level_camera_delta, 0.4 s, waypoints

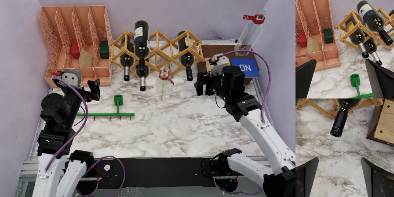R 241 719 485, -29 46 84, 95 3 32, 71. L -218 601 419, 18 0 98, 98 1 -18, 82. Camera 941, 0 87 49, 100 0 0

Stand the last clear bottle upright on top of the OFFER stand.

R430530450538480499510 L500500500500501499499
